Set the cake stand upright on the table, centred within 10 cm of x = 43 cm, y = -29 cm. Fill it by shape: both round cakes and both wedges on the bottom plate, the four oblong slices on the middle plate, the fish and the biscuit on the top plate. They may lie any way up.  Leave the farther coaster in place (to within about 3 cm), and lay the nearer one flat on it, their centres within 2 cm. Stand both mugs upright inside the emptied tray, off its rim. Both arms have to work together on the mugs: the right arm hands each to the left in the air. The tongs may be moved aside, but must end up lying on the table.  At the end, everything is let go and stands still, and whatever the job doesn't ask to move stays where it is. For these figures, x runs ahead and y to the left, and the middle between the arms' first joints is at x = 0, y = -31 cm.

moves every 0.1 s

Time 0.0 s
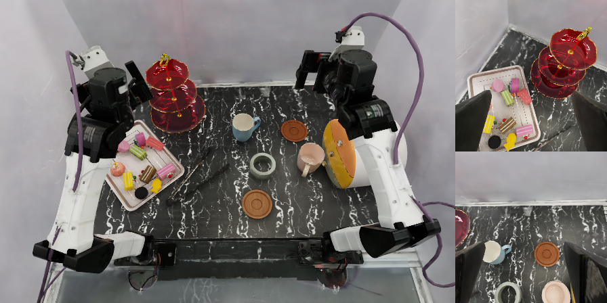C560 R553637391489525596599510508095 L423637372463529588589485543094

R484515503497490495500 L507518495492506505500
R469530506495481490500 L513536489484511510500
R451550507492469483500 L522559482474520516500
R439562508491460479500 L528571475468526520500
R431568507490453478485 L531576472466531520500
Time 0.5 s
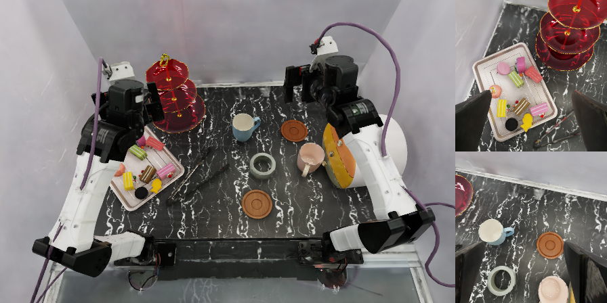C560 R542653392470539587595500532093 L430655368473547584596507527094

R430569505491450478485 L533578470466534520500
R431564503492449481477 L534581472465537517500
R432561500492449483487 L535583473464538515500
R434561498490449485480 L536580473464538511500
R436557497490449488488 L537580474463539508500
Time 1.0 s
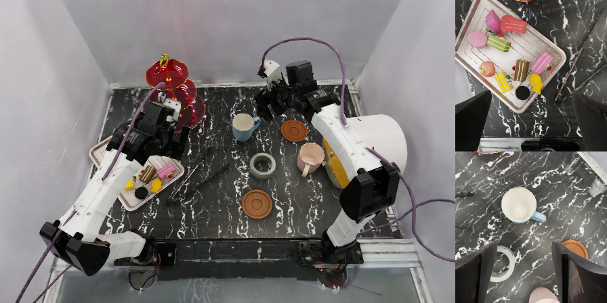C560 R522680395443560556566494575066 L440683359491575565595526482094

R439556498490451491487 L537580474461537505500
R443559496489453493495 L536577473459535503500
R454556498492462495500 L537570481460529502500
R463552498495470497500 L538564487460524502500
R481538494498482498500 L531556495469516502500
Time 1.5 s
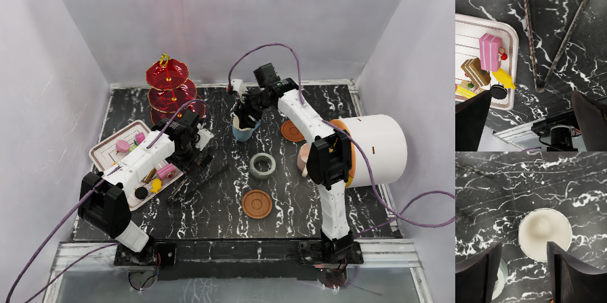C560 R503708399433573514523502597053 L454716353501599515577509437094

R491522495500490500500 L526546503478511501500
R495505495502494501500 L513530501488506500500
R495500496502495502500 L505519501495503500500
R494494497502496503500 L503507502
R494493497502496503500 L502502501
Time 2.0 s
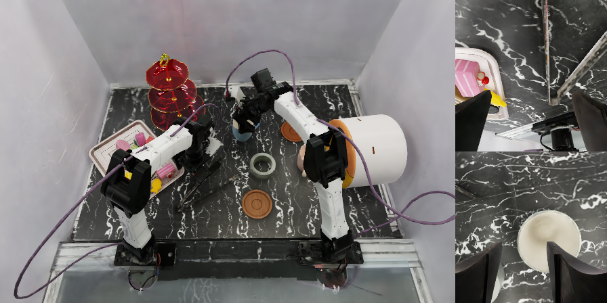C560 R502713398433574511519502598053 L457728353499600500573501432094

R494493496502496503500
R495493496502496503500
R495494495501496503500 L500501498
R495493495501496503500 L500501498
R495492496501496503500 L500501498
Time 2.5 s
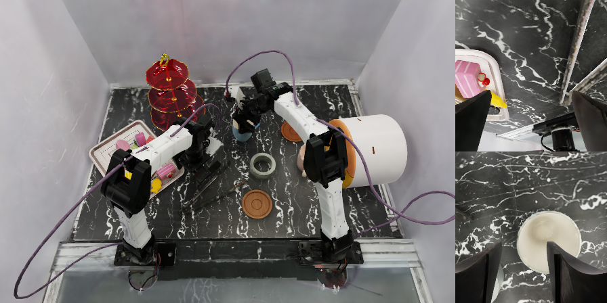C560 R502713398433574511518502598053 L457728353499600500573501431094

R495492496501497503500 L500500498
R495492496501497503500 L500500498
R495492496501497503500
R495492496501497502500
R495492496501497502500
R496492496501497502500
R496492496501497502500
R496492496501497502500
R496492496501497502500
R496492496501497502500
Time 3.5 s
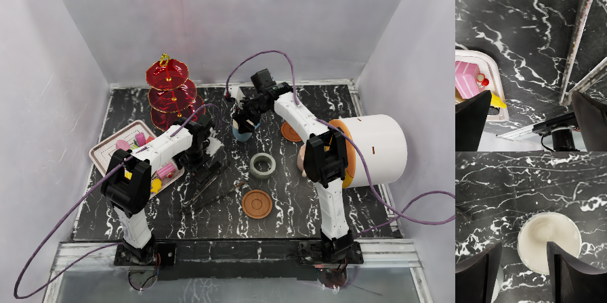C560 R502713398433573510518502598053 L457728353500600500573500431094

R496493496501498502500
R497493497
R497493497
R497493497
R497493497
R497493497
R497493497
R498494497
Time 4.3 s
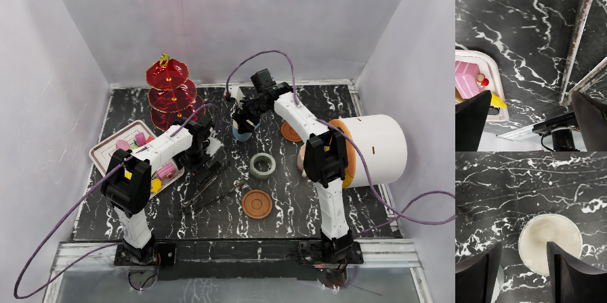C560 R502713398432573510517503599053 L457728353500600500573500431094

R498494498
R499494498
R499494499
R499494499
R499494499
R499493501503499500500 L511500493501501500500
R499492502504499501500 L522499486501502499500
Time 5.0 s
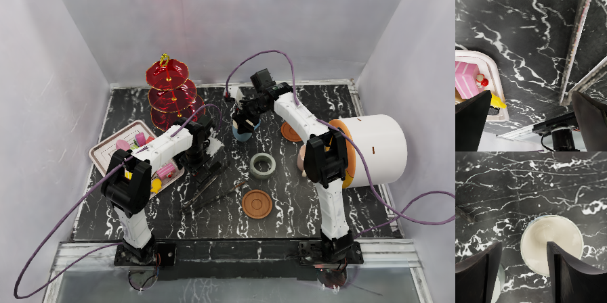C560 R501712397431572509516502599053 L458728352500600499572500430094

R498499503504499501500 L539498478501506499500
R497507504505499501500 L550496475503507498500
R496517503504500501500 L545507480503505497500
R495523502 L536518487503502497500
R496523502501500500500 L521529498503498497500
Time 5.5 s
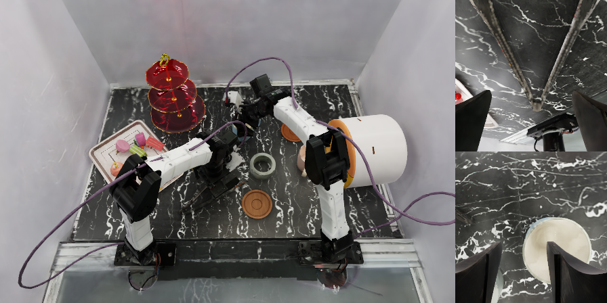C560 R501716396431572510514500599053 L473729343500600500561500421094

R497520502500500500500 L509539503502496498500
R498512504500500500460 L503535503501497499500
R499511503500501499460 L503528503501498500500
R500509502499501499460 L505516505502498499460
R500509502499501499485 L506509505502498498460
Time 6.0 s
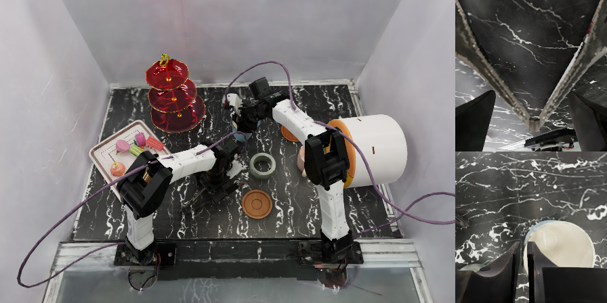C560 R500719396430571510514499599009 L473741341499600498562499421084

R500509501499501499492 L504504505502498498460
R501510501 L504503504502498499460
R501510501 L504503504502498499460
R501510501 L503503504502498499461
R501510501 L503503504502497499481
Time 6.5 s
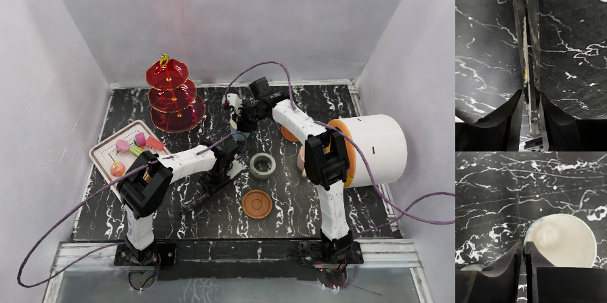C560 R499719396430571510514499599006 L473741341499600498562499421016

R501510501 L503503503501498499485
R501510501 L503503503501498499485
R501510501 L503503503501498499485
R503487505500504498496 L503503503
R504464509502506498496 L503503503
R509451524506521500496 L503503503
R512440540511536503496 L503502503
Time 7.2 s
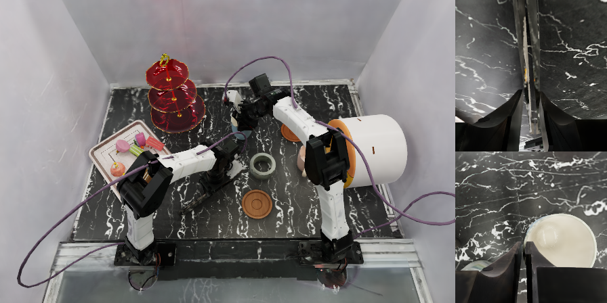C560 R501715398433572514521500598006 L473741341499600498562499421016

R520447549512550504496 L503502503
R527450552511560506496 L503502503
R530457553510564507496 L503502503
R532464553509566507496 L503502503
R534472550508567506496 L500483501501499500490
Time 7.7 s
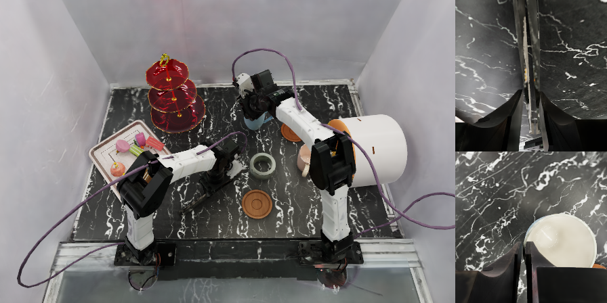C560 R508709409456573551574497568006 L473741341499600499562499421016

R535476546507567505496 L498465499
R531479547509564505496 L481460487500508501490
R528488546509561505496 L464456474500517501490
R522506539507551505496 L441464458500527501490
R517518532506542505496 L426474447499534502490
